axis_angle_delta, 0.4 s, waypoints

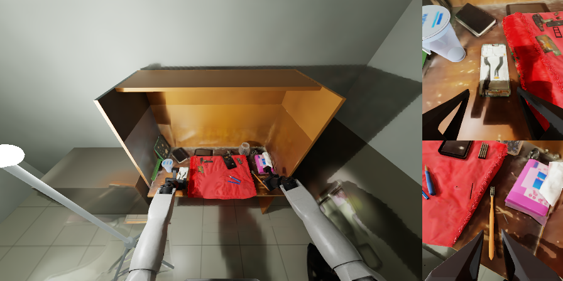R 632 -302 55, 57 22 -79, 48 -87 10, 33. L 646 289 39, 71 -5 -71, -7 -100 0, 89. Base. Camera 155 60 862, 74 0 -67, 0 -100 0

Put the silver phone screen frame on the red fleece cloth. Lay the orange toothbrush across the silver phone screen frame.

right position: 0.5 0.8 -1.4; rotation: 0.59 0.76 0.27 0.8; gripper: 3.4
left position: 0.7 -0.1 -0.8; rotation: -0.50 0.86 0.10 0.2
base: 0.0 0.0 0.0
